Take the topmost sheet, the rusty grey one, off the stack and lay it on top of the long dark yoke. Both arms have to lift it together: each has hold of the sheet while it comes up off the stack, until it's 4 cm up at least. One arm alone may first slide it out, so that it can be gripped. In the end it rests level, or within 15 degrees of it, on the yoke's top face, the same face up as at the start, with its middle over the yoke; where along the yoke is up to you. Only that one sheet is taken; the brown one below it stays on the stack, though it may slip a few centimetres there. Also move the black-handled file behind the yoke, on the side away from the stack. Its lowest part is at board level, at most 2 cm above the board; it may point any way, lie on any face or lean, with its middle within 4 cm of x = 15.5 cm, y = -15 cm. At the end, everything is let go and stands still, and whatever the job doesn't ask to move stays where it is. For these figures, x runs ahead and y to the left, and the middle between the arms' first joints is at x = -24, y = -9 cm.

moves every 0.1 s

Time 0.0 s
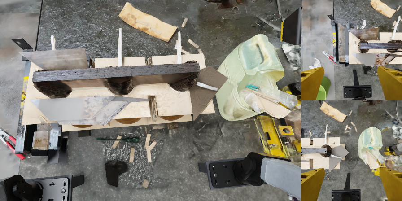C569 R582566317496588548600500509093 L406567296496589545600500509093

R487504496502496499500 L500504496500503500500
R474509492503492498500 L499508492501506500500
R463511487505489497500 L500510489502510500500
R460507486508489496500 L501505487505512499500
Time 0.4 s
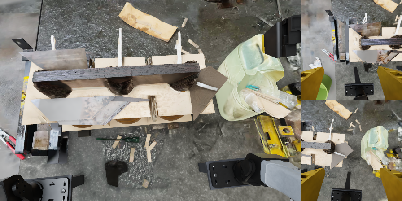C569 R573571314492588546598499520093 L404572293498591541600500506093

R463504488510491496500 L504501488507514499500
R476502494509495497500 L506499493507513499500
R477503496509496497500 L507500494507514499500
R473505495509495497500 L506502493507514498500
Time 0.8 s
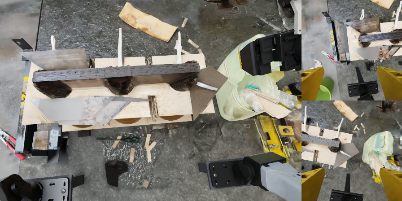C569 R564573310489586550595495530093 L404574290501590543600500498093

R464507491509492497500 L505504490507515498500
R475502495509496498500 L507501493506513498500
R477502496509497498500 L508500493507514499500
R474503496510496498500 L508502492507514498500
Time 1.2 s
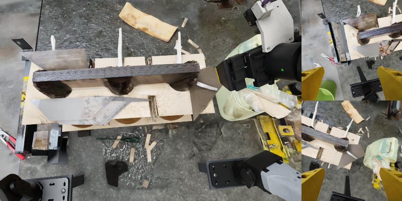C569 R551578305486584552590489542093 L403577286506589544599499488093

R465507492510493498500 L507504489507515498500
R476503496509496499500 L508501493506513498500
R477501497509497500500 L509501493506514498500
R473501497510496500500 L510503491506514497500
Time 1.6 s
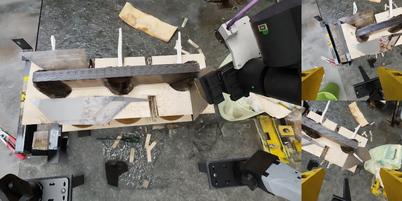C569 R541582302482582554584484551093 L403580284511589545598499479093

R464505492510493499500 L509506487506515497500
R474503496509496499500 L511503490505513497500
R474504498509497499500 L513503490505514497500
R471506498509496499500 L514505489505514496500
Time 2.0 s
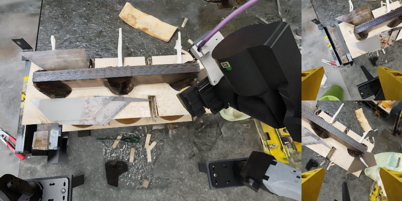C569 R531584298477579557578480559093 L402583281514587546595500470093

R463510494509493498500 L513508486505515496500
R472507497507495499500 L514505489504513496500
R471506498508496499500 L516504489504513496500
R468505497508495500500 L516505489505514495500
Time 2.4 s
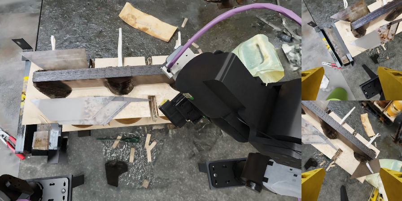C569 R521588294474577558571474566093 L402587278519587546592501461093

R461509493509492499500 L516509487504514494500
R471507496507494499500 L516505490504512494500
R471507496508494499500 L517505491504512495500
R467506495509493499500 L517507492505513494500
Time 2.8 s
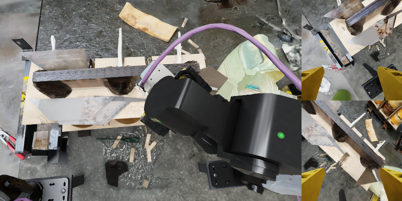C569 R512591291470575558565471571093 L402590276523586545588501453093

R460509492509490498500 L517510490504513494500
R470508495508493498500 L516506492504511494500
R470506496508492499500 L517506494504511494500
R466505494509491499500 L518507494504512493500
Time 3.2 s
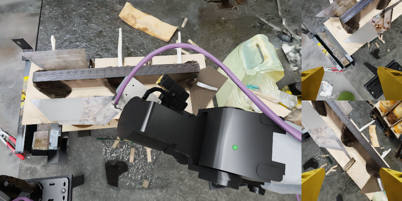C569 R500596287465573559555466576093 L403595274527586543582502443093

R459509491509489498500 L518511494504513493500
R467506493508491498500 L516506495504510493500
R466502494509491499500 L516507497504510493500
R462498494509491501500 L516508498504510493500
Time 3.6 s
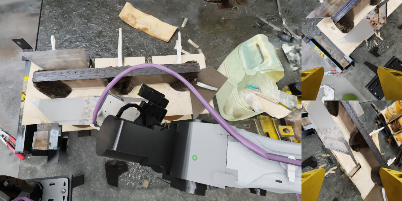C569 R491602283463573557545460580093 L405599272532585541576502435093

R454500491510489500500 L516512498504512493500
R461496494508491501500 L513507500504509493500
R460495494509491502500 L513507502505510494500
R458494493509490502500 L514508503505510494500
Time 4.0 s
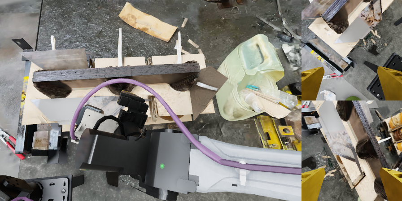C569 R481606280459571557534455582093 L407603271537585538570501429093

R451498490509488502500 L516511502505511494500
R461498492508490502500 L514507503505509494500
R462501495508490502500 L514506504505510494500
R459503497508489501500 L515507505505511494500
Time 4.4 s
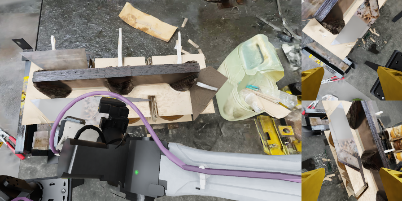C569 R471610277454569556524450583093 L408608271541584535564502423093

R452508496508487501500 L517510505505512493500
R460505495507489501500 L516507504504509494500
R463508496506488502500 L515506504504509494500
R461511499506487502500 L516507504505510494500
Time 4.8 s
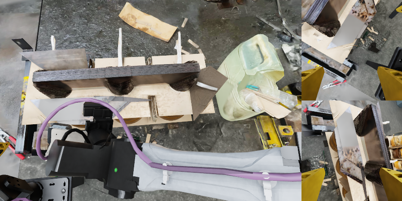C569 R462616277451568555514444582093 L410612272544584532556503417093

R456517501507486502500 L517510504504511493500
R463513501505488502500 L516507503504509493500
R467514505505488502500 L516506504504509493500
R468511509505488503500 L516505504504509493500
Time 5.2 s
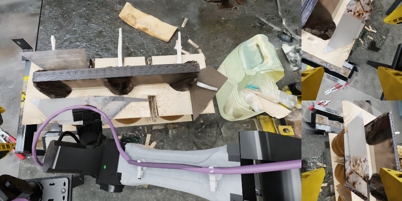C569 R454625276447568551502441580093 L412616273548583529548503412093

R468513513505489503500 L516506504503509493500
R472514513505490503500 L516505503503507493500
R476508509504491503500 L514502502503506493500
R477502507503493504500 L514501501503504493500
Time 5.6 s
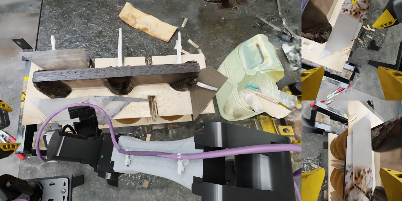C569 R450632280444567549493438578093 L413619274549583527541505409093

R478500506502495505500 L514500501502503493500
R480500506502497505500 L514500500502502493500
R483502506501498504500 L514499501501501492500
R485502506501499504500 L513498500501501492500
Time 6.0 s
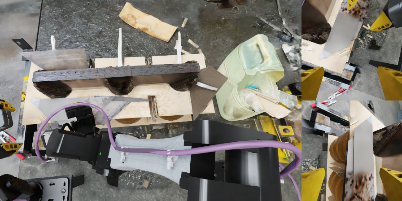C569 R447634281442566548492437577093 L414621274550583527540506408093

R485501506501499504500 L514498500501501492500
R485501507501499504500 L514498500501501492500
R485501506501499504500 L514498499501501492500
R487499505501499504500 L513497499500500492500
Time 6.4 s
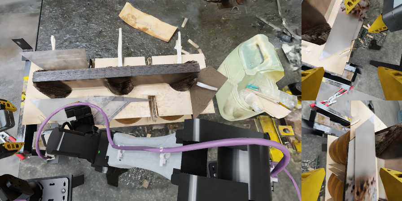C569 R445636281442566548491437577093 L414622274550583527539506408093

R489497504501499503500 L513496499500500492500
R489495504501499503500 L513495499500500492500
R490495503500499503500 L513495499500500492500
R490495503500500503500 L513495498500500492500
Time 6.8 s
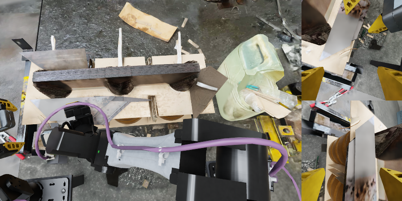C569 R445636282441565547491436577093 L414622274550583527539507408093

R491496503500500503500 L513495498500500492500
R491496504500500503500 L513495498500500492500
R491497503 L513495498500500492500
R491497503 L513495498500500492500
R491497503 L511495498499500492500
R491497503 L509496497499500494500
